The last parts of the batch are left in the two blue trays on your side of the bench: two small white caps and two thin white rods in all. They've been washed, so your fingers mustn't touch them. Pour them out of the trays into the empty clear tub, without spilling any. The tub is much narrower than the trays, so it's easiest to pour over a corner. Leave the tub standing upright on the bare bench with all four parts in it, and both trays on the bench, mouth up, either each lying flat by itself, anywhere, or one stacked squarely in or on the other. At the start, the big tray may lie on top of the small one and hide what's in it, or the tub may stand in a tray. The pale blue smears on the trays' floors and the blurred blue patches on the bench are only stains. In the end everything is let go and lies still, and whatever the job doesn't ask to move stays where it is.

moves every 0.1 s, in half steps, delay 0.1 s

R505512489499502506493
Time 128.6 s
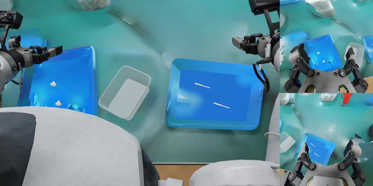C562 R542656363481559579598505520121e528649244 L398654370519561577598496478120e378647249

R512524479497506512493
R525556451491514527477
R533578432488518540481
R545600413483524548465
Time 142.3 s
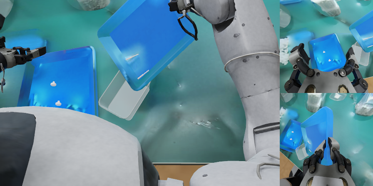C562 R491650392451563560585519549006e538638280 L386654371519561577598496478120e373646249

R502504498
hold
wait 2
R500504502502498504496
R500506502505496509496
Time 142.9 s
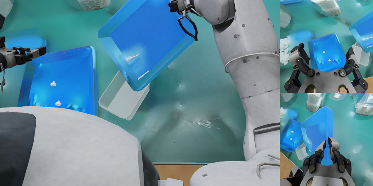C562 R491651392450562560585519550006e538638279 L386654371519561577598496478120e373646249

R503514506508494519496
R505522508511490527496
R507530507511490529496
R507532509509492529496
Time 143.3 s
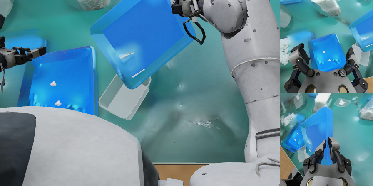C562 R490653393437547561577528558006e538639277 L386654371519561577598496478120e373646249

R505524506511492525496
R500516502513492523496
R499498490515496512496
R498484480515500504496
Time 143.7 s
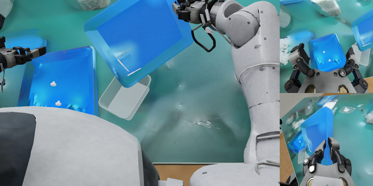C562 R491656393428532561569532565006e537641273 L386654371519561577598496478120e373646249

R495472472518498500496
R499472470520498498496
R494472468518502496496
R490468465515504492496
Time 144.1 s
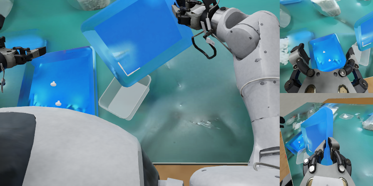C562 R490651389428526564569524568006e538643268 L386654371519561577598496478120e373646249

R477460460512506485496
R471454459509510477496
R462450450513510476496
R460450444518508478496
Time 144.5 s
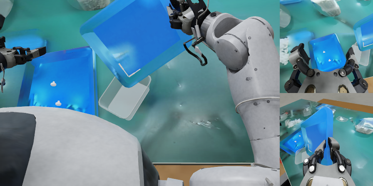C562 R486643382437530571576508564006e539645259 L386654371519561577598496478120e373646249

R462456430524504483496
R465458421533500488496e495506416
R469470417535498490496e495500404
R468476415533498490496
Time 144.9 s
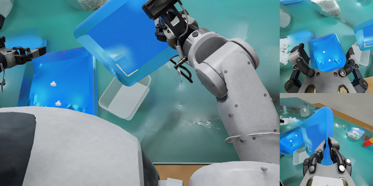C562 R479633366443519580578482560006e538645244 L386654371519561577598496478120e373646249

R474486432523498491496
R480494448515498494496
R493498475508500497496
R495502491
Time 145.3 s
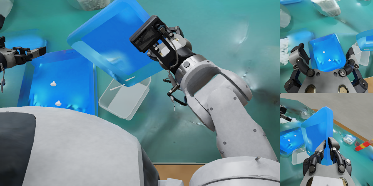C562 R476630357443511581576471557006e539644232 L386654371519561577598496478120e373646249

hold
hold
hold
hold
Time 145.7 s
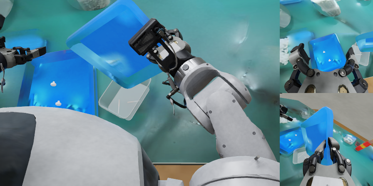C562 R475631356443511581576471558006e539643231 L386654371519561577598496478120e373646249

hold
R511498513494502505496
R521496524491506509496
R544496549482514518496
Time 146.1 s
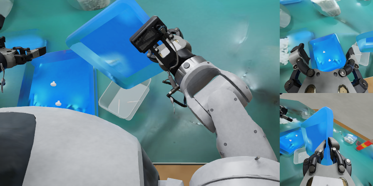C562 R476631357444512582578474558006e538644233 L386654371519561577598496478120e373646249

R560498568471518527496
R573510580467522530496
R573524580467524532496
R569554577464524534496
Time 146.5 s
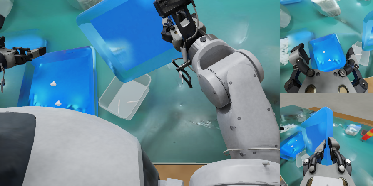C562 R490634372453522585588506547006e533648243 L386654371519561577598496478120e373646249

R565572573464524534496
R559588564461524532496
R555594556462522534496
R547600545464522534496
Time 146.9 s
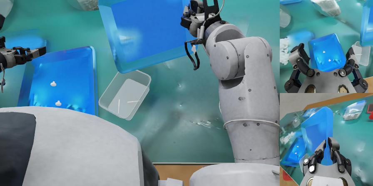C562 R502651385459535584589538527006e527649254 L386654371519561577598496478120e373646249

R544604537464524534496
R531608527462524534496 L490510497496500496495
R527606521462524534496 L477520494491500491495
R517606510462522534496 L449542490478500484482
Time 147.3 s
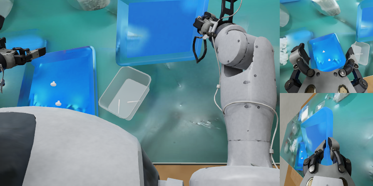C562 R510672391464549579579562498006e522649262 L384657370522563575597492478116e371645250

R512606503462522534496 L428558484469500477484
R506600499467518530496 L403572483465500472471
R504594502475514525496 L393582480460500468479
R511584509485510514496 L387586478458498466469e406460543
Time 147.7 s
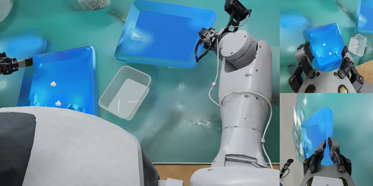C562 R512693391463559571562573472006e518648268 L368671365538574556592467481084e362642256

R516576514495504507496 L391582478458498466479e397448550
R511558513 L397588475456500471471
R513548509 L411588478458502470481
R509530507 L446576486467500474482e458448589
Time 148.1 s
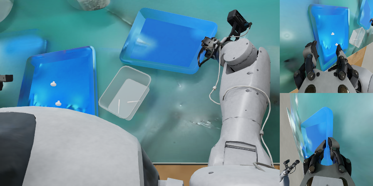C562 R514706394462560571560574470006e519647274 L348688360556576532582443493049e348634269

R504520504 L471566495473498479491e471448586
R502510502 L493550495483502490495
R502506502 L506530499491500493500
L508512503
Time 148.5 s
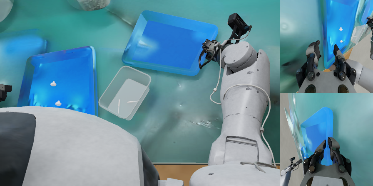C562 R515709394462560571560574469006e519646275 L345698359564573524575434501040e344627281

L506506501
hold
hold
hold
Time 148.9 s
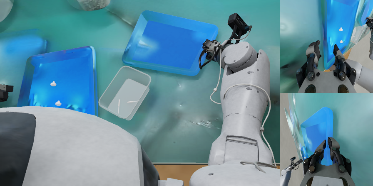C562 R515709394462560571560574469006e519646276 L345699359564573523575434502040e345626283

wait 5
R500500500500500500514 L510510499
R500498500 L518520500
R502498498498500500508 L528532497
R504496496 L532538496
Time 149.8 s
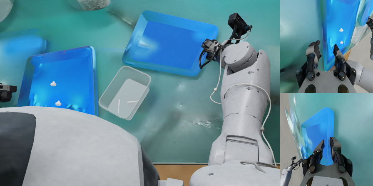C562 R515708394462560571559574469017e519646275 L349702360564573524575434501040e346627283

R509490493500500500515 L530534497498500500482e500502498
R515486488500500498516 L524528497498500500482e496498498
R526476481498502498519 L509522491498502502479
R536464476498500500510 L508516495498500500488
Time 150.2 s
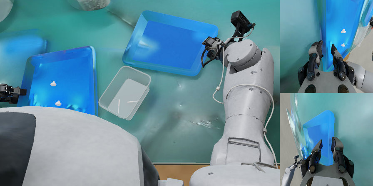C562 R517705393462559571560574470032e520646274 L354708360564573523575434501022e347628283

R536466478500500500506 L506508499500500500480
R530474481 L504502500500500500485
R513490487 L500500500500500500495
R505500493
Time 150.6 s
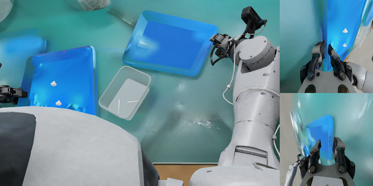C562 R523698391462559571559575470040e522647270 L355709359564573523575434501005e347628283

R499506494 L498494498500500500496e485492494
R499506494 L496488498e481490488
R499506494 L485462496
R500504496 L483436496
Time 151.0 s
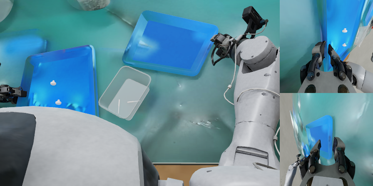C562 R523698390462559571559574469040e523647270 L354706359565573522575433502005e344627280

L484410500
L488398499
L494414501e454464467
L496436500e457460479
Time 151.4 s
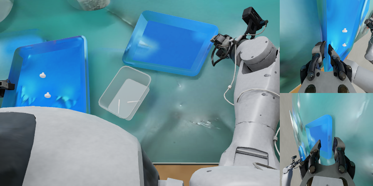C562 R523699390462560571559574469040e523647270 L352690359565572523574433502005e338624274

L497474492
L500492496
hold
hold
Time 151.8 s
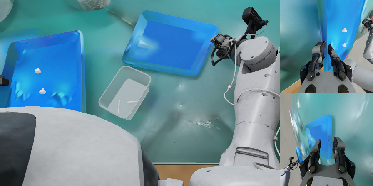C562 R523699390462560571559574469040e523647270 L352684359564573523575434501005e334620271

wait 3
L507498507502496500496
L515496512504492500496
L533492525508486501496
L548490531512480501496e496504468
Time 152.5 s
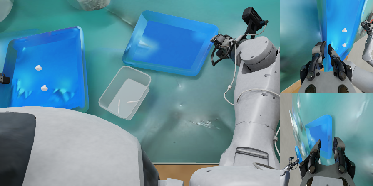C562 R523699390462560571559574469040e523647270 L355683362562573529575434505005e334621268

L571482538518474500496e503514455
L581482539518468500496
L597478541522466498496
L599478539524464499496
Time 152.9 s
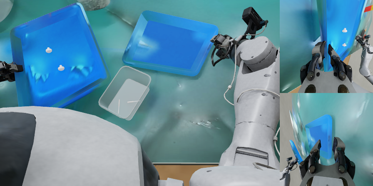C562 R523699390462560571559574469040e523647270 L369680372551567553573433514005e338626260

L604478533524464499496
L608478526524462497496
L613480520522464496496
L610482516522466498496
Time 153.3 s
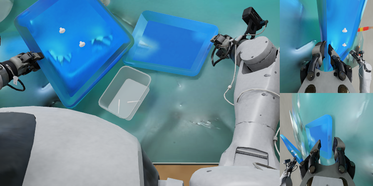C562 R523699390462560571559574469040e523647270 L386676378534558574569431523005e349635254

L596484511520472498496
L585488507516478496496e591536488
L557492504510486497496e570524492
L540494502506492497496
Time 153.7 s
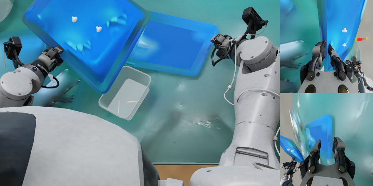C562 R523699390462560571559574469040e523647270 L404674380518548586563427527005e366644251

L514498502502494500496
L508500501
hold
L502496502
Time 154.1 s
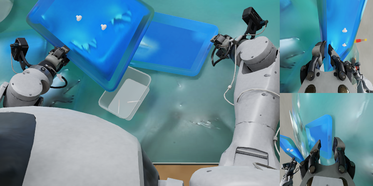C562 R523699390462560571559574469040e523647270 L406674380516547587562427528005e370645250

L502496502
hold
L502496502
L502496502
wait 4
L502498498506500503496
L506496497513500505496
L509502491513502505496
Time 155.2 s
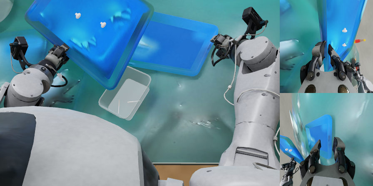C562 R523699390462560571559574469040e523647270 L407672381515542589564427524005e371645249

L507504489511500505496
L503502490506500503496
L503500492504500502496
L499498494504500502496
